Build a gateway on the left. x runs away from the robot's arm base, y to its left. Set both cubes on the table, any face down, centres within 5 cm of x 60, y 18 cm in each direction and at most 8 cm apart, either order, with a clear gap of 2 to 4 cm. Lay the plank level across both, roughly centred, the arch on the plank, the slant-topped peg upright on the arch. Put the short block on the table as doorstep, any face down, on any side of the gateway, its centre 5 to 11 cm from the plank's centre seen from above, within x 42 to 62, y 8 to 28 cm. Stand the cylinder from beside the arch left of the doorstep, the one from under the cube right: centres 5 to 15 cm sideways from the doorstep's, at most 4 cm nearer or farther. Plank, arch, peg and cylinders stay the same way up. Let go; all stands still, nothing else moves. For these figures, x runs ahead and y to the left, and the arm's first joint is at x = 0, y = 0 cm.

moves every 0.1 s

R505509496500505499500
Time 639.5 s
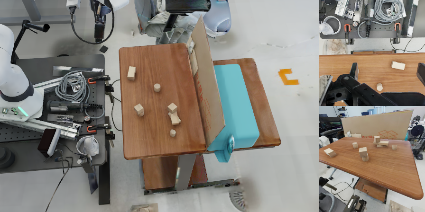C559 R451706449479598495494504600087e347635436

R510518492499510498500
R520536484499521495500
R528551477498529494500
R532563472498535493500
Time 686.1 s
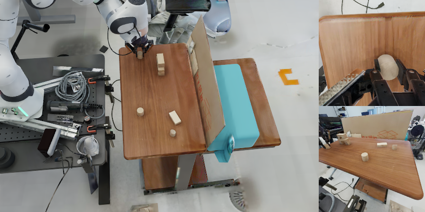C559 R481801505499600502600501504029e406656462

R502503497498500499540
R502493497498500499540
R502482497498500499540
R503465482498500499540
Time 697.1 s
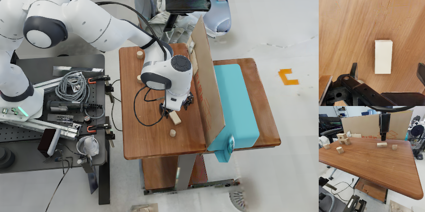C559 R522794418500600501590500544087e422666432

R498500500
hold
hold
hold
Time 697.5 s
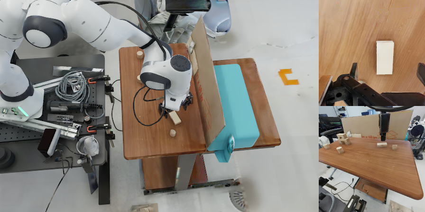C559 R521794418499600501590501543087e421666432

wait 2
R502509500499498499500
R503517500499497499500
R504523500499497499500
R507528501500497498500
R507527501500497498500
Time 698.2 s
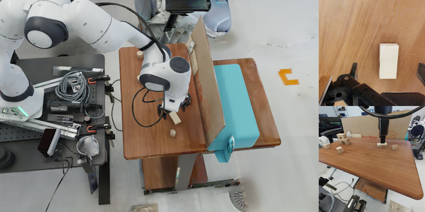C559 R520797418498600500590501544087e422667432

R507524500500497498500
R507517500500497498500
R508512500500497498500
R508508500500497498500
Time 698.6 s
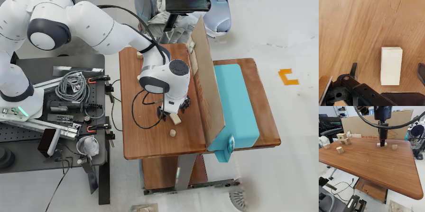C559 R519801418498600500590502544087e423668432

R509507500500497498500
R509507500500497498460
R509507500500497498460
R508507500500498498460
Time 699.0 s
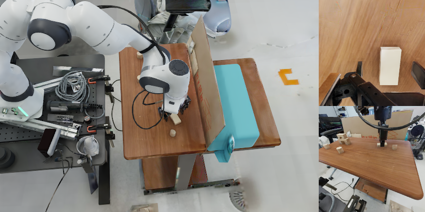C559 R520801418499600499589501546069e424669432

R506506499500499499460
R505504499501499499460
R504501500501500499460
R503500500501500500460
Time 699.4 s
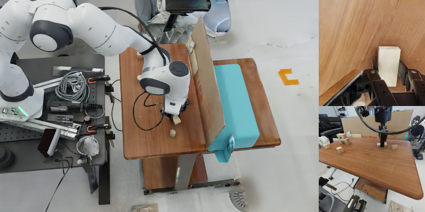C559 R521803418500600499588500547031e425670432

R501499500501501500466
R500499500501501500471
R499499501501501500471
R499499501501501500471
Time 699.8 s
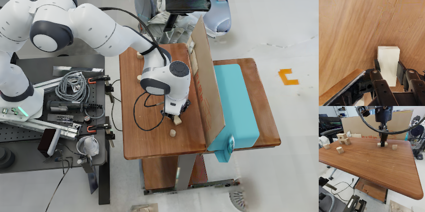C559 R522803417501600499588500547029e425670432

R499499502
R499499502
R499499502
R498499501
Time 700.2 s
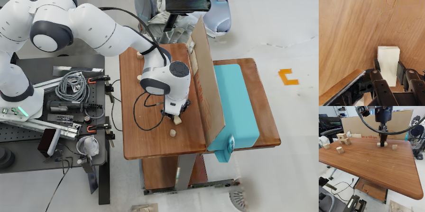C559 R522803418501600500589499546029e425670432

R497489502
R496479504
R486467522500504501490
R474458539500507501490
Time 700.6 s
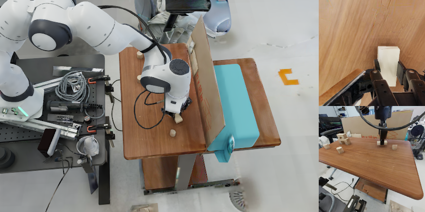C559 R523799420502600500589498545029e423668433

R459456558500511502490
R448458569500513502490
R440464572499515503490
R437469570499516502490
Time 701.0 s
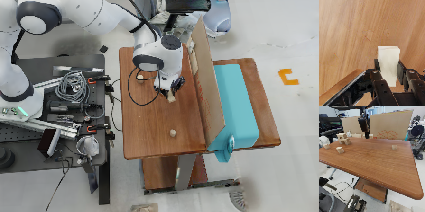C559 R514789442501600502593498536029e414658440

R437476567498516502490
R439481564498516501490
R442489563497517500490
R445495562497517499490
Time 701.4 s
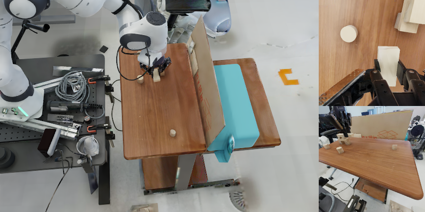C559 R498785465499600502598501522029e405651447

R448508560497516498490
R452518558497515498490
R462531543497512498490
R471539530497510498490
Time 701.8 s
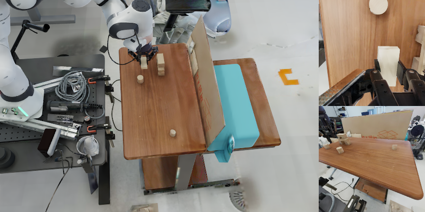C559 R485790485499600502600501510029e401649453

R485538512497507498490
R494535501497505498490
R499526496498503499490
R501519496498502499490
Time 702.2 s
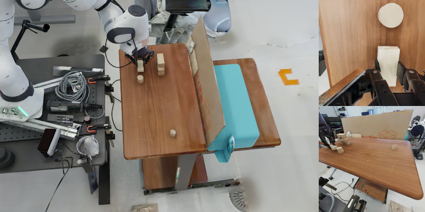C559 R482800487499600501600501506029e404653457

R501512497499502498490
R502508498499502498490
R502507499
R501506499
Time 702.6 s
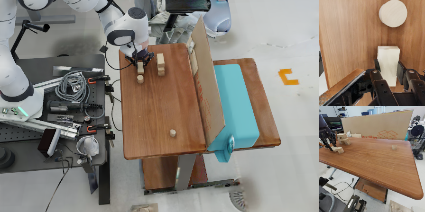C559 R482802486499600501600501506029e406654457

R501505499
R501504499
R501503499
R501503499
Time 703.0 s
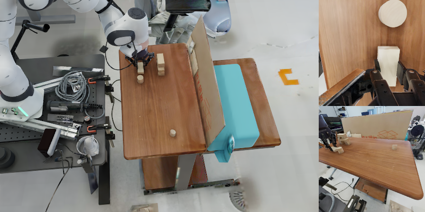C559 R482803486500600501600500506029e406654457

R500503499
R500503499
R499503499
R499503499
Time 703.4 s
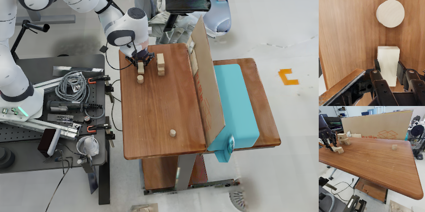C559 R482803486500600500600500504029e406654458

R499503499
R499503499
R499503499
R499503499500500500524
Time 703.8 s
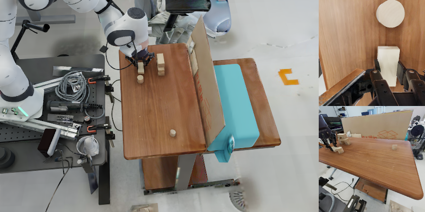C559 R482803486501600500600499504029e406654458

R499502499500500500524
R499492498500500500524
R499481498500500500517
R506465483500500500540
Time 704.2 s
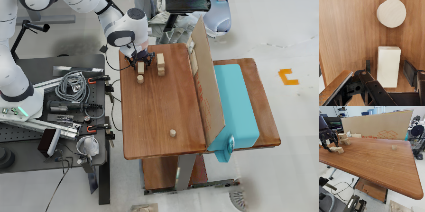C559 R482803486501600500600499504054e406654457

R512453467500500500535
R519450445499499501533
R521453430499498502523
R522461423500498503513
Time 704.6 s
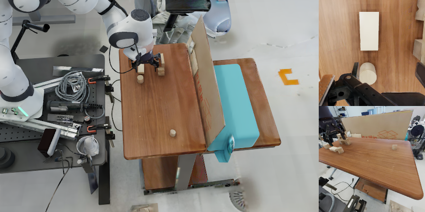C559 R490793471503600499600497502086e404651451

R523469422500497503500
R524477425501497503500
R525481428501497503500
R527485430501497504500
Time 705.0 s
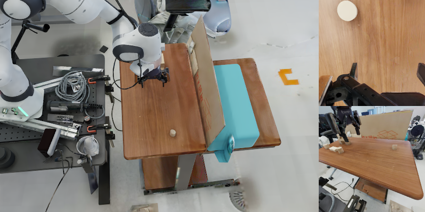C559 R498788446504600498600496502088e405650443

R529488431502497504500
R531493432502498504500
R533496432503498503500
R534500433503498503500
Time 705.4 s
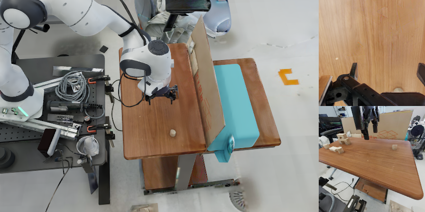C559 R507787423503600497600497502088e410653436

R535502434503497503500
R532504441504497503500
R530505448504497503500
R524506464504497503500
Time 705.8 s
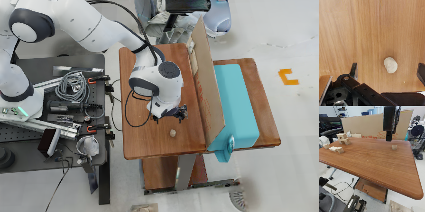C559 R515790402502600497600498502088e417660430

R520506477504497502500
R514502492504497502500
R509497501504498502500
R506493506504498502500
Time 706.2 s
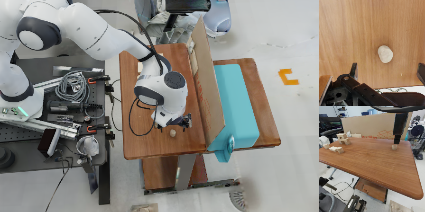C559 R518793397502600496600498503088e420665428

R503490507504498502500
R502489507504498502500
R501490507504498502500
R501491506503498502500
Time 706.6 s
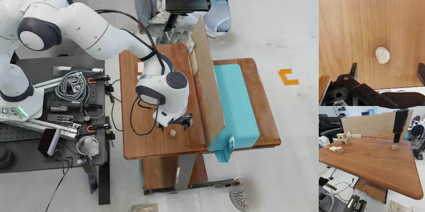C559 R519792398501600498600499503088e421665428

R499494504
R498497502
R497499500
R497500499
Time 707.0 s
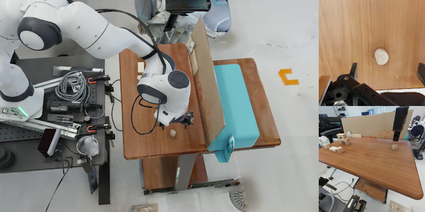C559 R519791399500600500600500505088e421665428

R498500499
hold
hold
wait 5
R499510501
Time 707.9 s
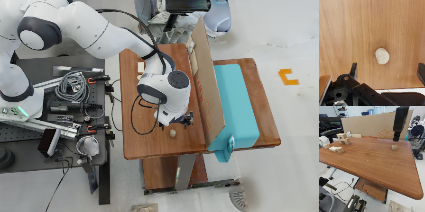C559 R519791398500600500600500505088e421665428

R499519501
R501527501
R503531500
R506529499
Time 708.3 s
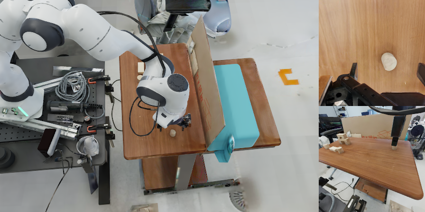C559 R517797399498600500600502504088e422667428

R506524499500500497500
R508515500500500497500
R509509500500499497500
R509504500500499496500
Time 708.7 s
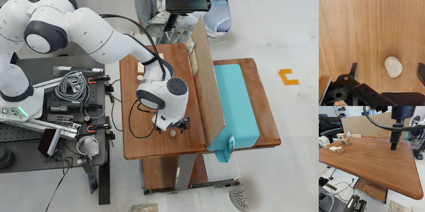C559 R516801399497600500600503504088e424669428

R510503500500499496500
R509503500500500497460
R508504501500500497460
R507504500500500497460
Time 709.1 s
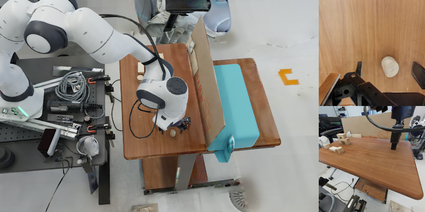C559 R518801399499600500600501505070e424669428

R505504500500500498460
R502503499500500499460
R501502499500500500460
R501500499500500500460
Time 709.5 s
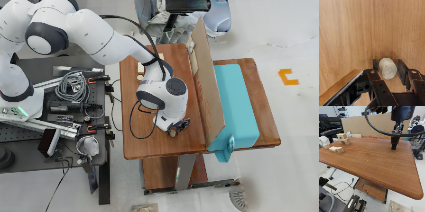C559 R518802399501600500600499504029e424670428

R501499499500500500465
R501499500500500500475
R501499500500500500476
R501499500500500500476
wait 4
R499489503
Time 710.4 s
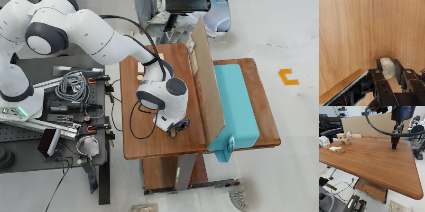C559 R519802399501600500600499504023e424670428

R498479506
R495468527
R489459548500499501490
R482457570
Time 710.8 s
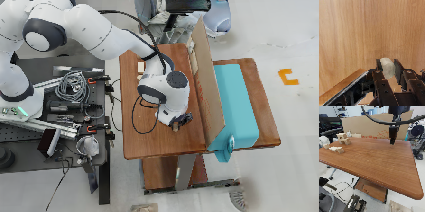C559 R521795405503600500600497506023e422667430

R474458583500499503490
R469462586499499504490
R466467584498500504490
R465471580498500504490
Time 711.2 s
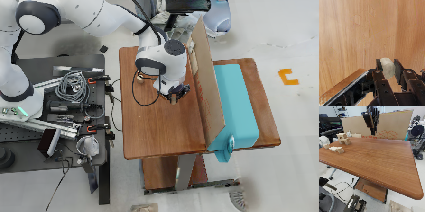C559 R519785433503600502600497509023e415659439

R466474578498500503490
R467476577498500503490
R468478576497500503490
R469482576497501503490
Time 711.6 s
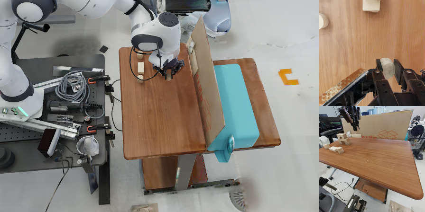C559 R514780460503600503599497512023e410655447

R471485576497501503490
R474491569497501503490
R477496560496501502490
R484503540496501502490
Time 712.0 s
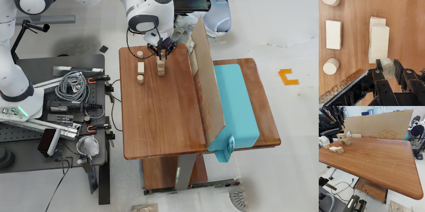C559 R508778484502600503599497513023e407654453

R490509523496501502490
R495512506496502502490
R498514497496502502490
R499512495496502501490
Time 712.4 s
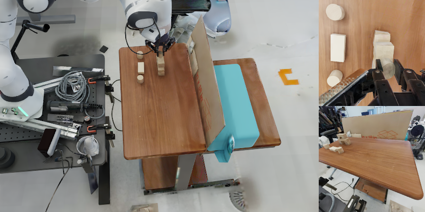C559 R506780489501600503599499514023e407655455

R500510495497502501490
R500508495497502500490
R501506495497502500490
R501504496497502499490
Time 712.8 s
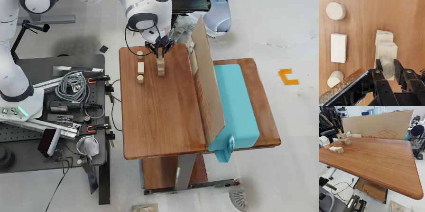C559 R505782488500600502599500514023e408656456

R502503496497502499490
R502502496497502499490
R502502496497502499490
R502502496497502499490
R501502497
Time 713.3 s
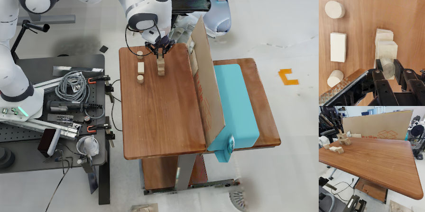C559 R505783488500600501599500513023e408656456

R501502498
hold
hold
hold
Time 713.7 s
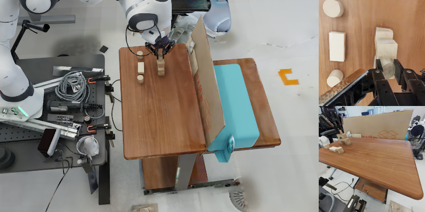C559 R505783487500600500599500512023e409656456

hold
hold
hold
hold
hold
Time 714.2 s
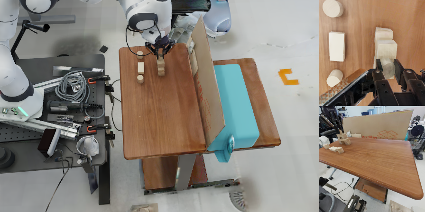C559 R505783487501600499599500512023e408656456

R500499500501500500540
R500499500501500500540
R499491500501500500540
R499482500501500500540
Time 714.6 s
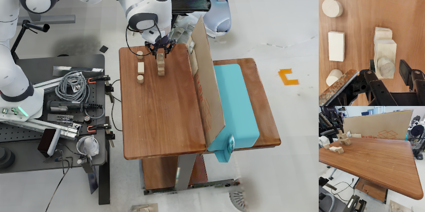C559 R506783487501600499599499512046e408656456

R491467495501500500540
R482454490500500501536
R473447485500500502527
R466446482500500503517
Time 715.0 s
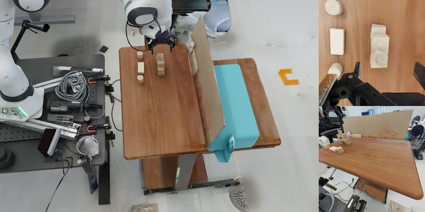C559 R506773486503600500599497512084e404652454

R466455484500500503508
R469465486
R474479490
R478489493
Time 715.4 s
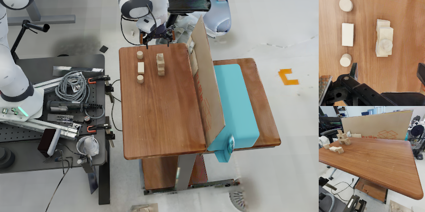C559 R502763484503600501599497511088e397647451

R482495494499499503500
R484497495499499503500
R485497496
R486496496
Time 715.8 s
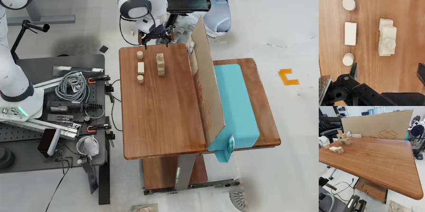C559 R501763483502600500599498511088e397646450

R488496497
R491495498
R494497499
R497499499
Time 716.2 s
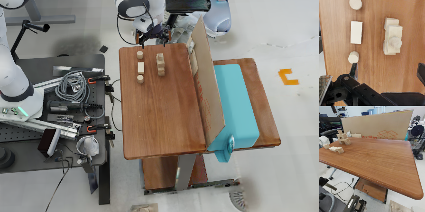C559 R498762482500600500599500512088e395645449

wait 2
R502501501
R503501501
R503501501
R503501501
R503501501
R503501501
R503501501
R503501501
R503501501
R503501501
R503501501
R503501501
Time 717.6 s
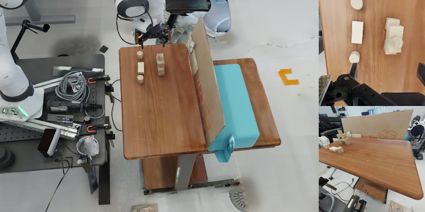C559 R498762482500600500599500512088e395645449

R502501500
hold
hold
hold
